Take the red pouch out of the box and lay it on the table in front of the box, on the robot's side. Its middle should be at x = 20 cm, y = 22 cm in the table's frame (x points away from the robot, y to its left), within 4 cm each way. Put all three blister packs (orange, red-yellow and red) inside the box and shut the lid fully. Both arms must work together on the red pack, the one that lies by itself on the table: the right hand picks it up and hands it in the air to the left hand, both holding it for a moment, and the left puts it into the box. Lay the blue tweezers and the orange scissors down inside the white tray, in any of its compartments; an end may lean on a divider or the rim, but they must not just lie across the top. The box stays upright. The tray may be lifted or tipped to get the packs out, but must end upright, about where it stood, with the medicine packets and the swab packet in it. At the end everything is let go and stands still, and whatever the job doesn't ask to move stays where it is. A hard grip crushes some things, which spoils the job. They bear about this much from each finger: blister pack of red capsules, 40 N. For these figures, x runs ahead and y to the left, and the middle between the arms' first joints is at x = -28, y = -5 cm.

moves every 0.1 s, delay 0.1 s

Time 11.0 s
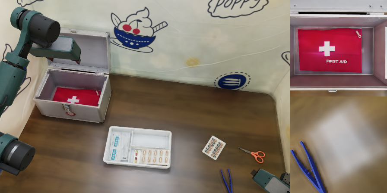C554 R595709314501583556578534448086e581702224 L433666404506591540599500486086e411639316

hold
hold
L500501500500500500460
L500502500500500500460
L500503500500500500460
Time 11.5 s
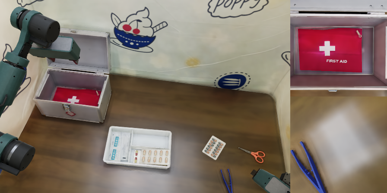C554 R595709314501583556578534448086e581702224 L432666405506592540599500486063e411639316

L500502500500500500464
L500500500500500500476
L500500500500500500490
hold
hold
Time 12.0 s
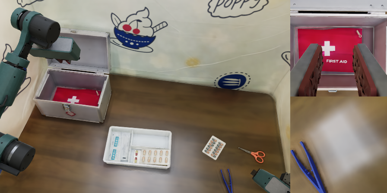C554 R595709314501583556578534448086e581702224 L432666405506592540599500486020e411640316

hold
hold
L502513502499502498500e499505499
L509546504496506493500e497517496
L516585502493508487500e495531492
L520609495492508483500e493540488
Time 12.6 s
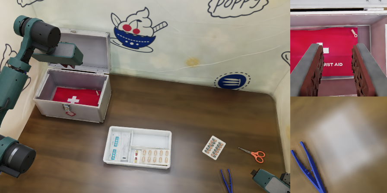C554 R595709314501583556578534448086e581702224 L435679406515592536598492480019e411644314

L521612487493506482500e493540485
L518596482494503485500e494534486
L512561485496501490500e496521490
L505524493499500496500e498509496
L501504499
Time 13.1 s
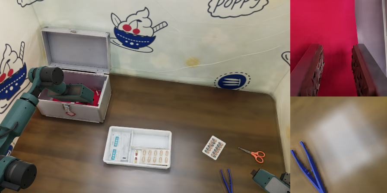C554 R595709314501583556578534448086e581702224 L443724400539589524591467475019e408660309

hold
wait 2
L500501500
L500502500
L500502500
L500502500
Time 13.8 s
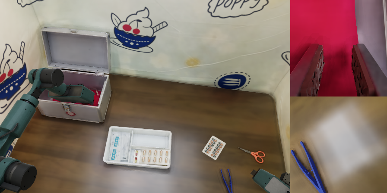C554 R595709314501583556578534448086e581702224 L444724400539588525591467475019e407660308

hold
L500502500
L500502500
L500502500
L500503500
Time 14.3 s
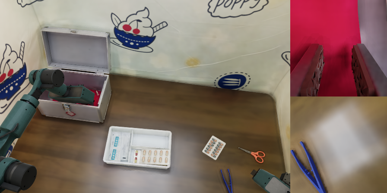C554 R595709314501583556578534448086e581702224 L444725400539589525591467475019e407660308

L500503500
L500503500
L500502500
L500502500
L500503500
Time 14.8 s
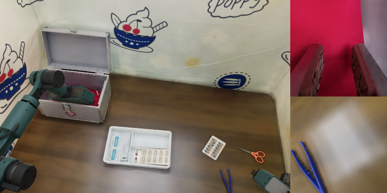C554 R595709314501583556578534448086e581702224 L444726400539588525591467475018e407660308

L500503500
L500500500
hold
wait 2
L500502500
L500502500
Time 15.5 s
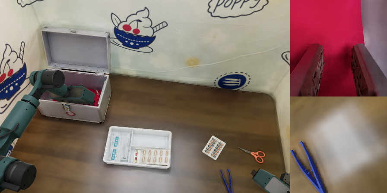C554 R595709314501583556578534448086e581702224 L444726400539588526591467475018e407660309

L496501500
L493501501
L492501501
L494500500
L495500500
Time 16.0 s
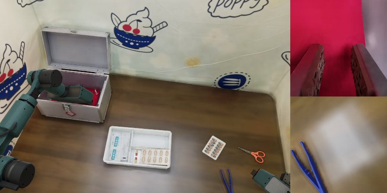C554 R595709314501583556578534448086e581702224 L442726401540588526591466475018e406660309

L495501500
L494501500
L494501501
L495501500
L497500500
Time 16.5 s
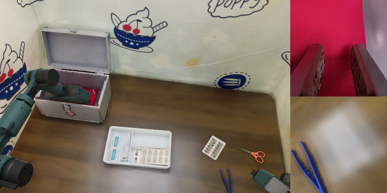C554 R595709314501583556578534448086e581702224 L439726401540588526591466475017e405660309

L498498500
L499495500
L500492499
L502490500
L501494500
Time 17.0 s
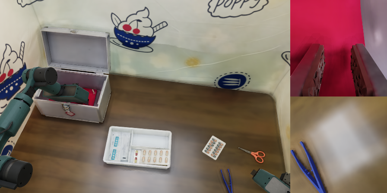C554 R595709314501583556578534448086e581702224 L438725401540588525591467475017e404660309

hold
hold
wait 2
L507501499e504501499
L522501497500500501500e513501497
L526500496e515500497
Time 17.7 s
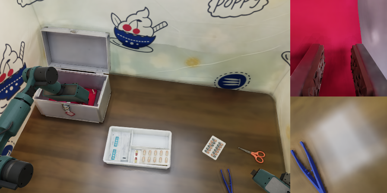C554 R595709314501583556578534448086e581702224 L439724401539589525591467475017e405660309

L514500498e508500498
L503500499
hold
hold
hold
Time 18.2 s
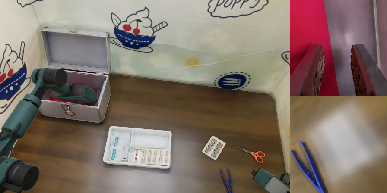C554 R595709314501583556578534448086e581702224 L446723400539589525591467475017e409660308

hold
L500501500
L499502500
L499501501
L498502500
L499502500
L500502500
L500502500
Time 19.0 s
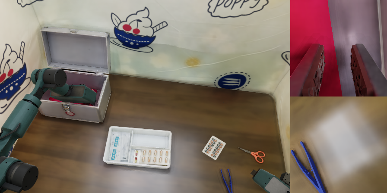C554 R595709314501583556578534448086e581702224 L445724400539589525591467475017e409660308

L500503500
L500503500
L500502500
L500503500
L500503500
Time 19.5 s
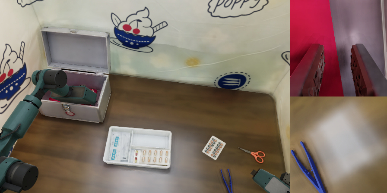C554 R595709314501583556578534448086e581702224 L445725399539589525591467475017e409660308

L500502500
L500502500
L500502500
L500503500
L499503500
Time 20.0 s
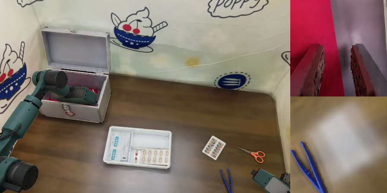C554 R595709314501583556578534448086e581702224 L446726400539589525591467475017e409660308

L500500500
hold
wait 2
L500502500
L500503500
L500503500
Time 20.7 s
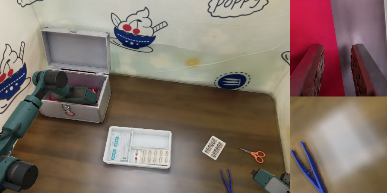C554 R595709314501583556578534448086e581702224 L446727400539589525591467475017e409660308

L500502500
hold
hold
hold
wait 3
L500501499500500500483
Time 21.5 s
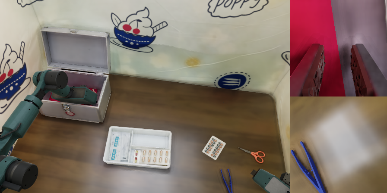C554 R595709314501583556578534448086e581702224 L446727400539588526591467475017e409660309

L500501499500500500483
L499502499500500500491
L499501499500500500491
L500501499500500500491
hold
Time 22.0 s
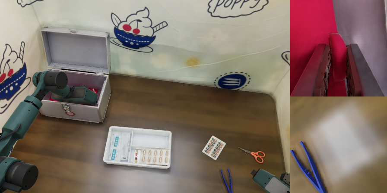C554 R595709314501583556578534448086e581702224 L446727400539588526591467475009e409660308

hold
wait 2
L496487500500500501491
L494474500
L491461501500500502491
L489453502500500503491
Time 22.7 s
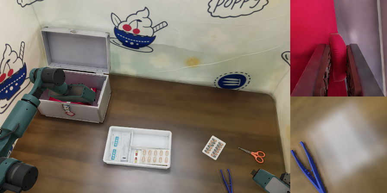C554 R595709314501583556578534448086e581702224 L444723400538589525591468475009e408661308

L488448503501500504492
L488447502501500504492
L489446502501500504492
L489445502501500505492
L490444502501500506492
